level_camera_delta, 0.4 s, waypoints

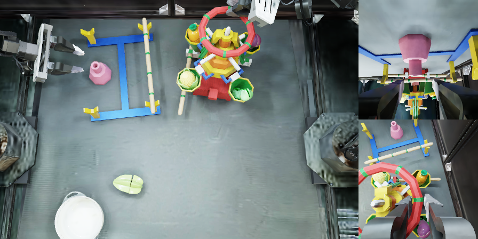R 117 632 426, -50 86 9, 19 1 98, 15. L -269 822 385, 83 55 2, -1 -2 100, 39. Camera 908, 0 97 26, 100 0 0

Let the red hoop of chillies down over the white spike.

R501538497500499500485 L500507495497500501501
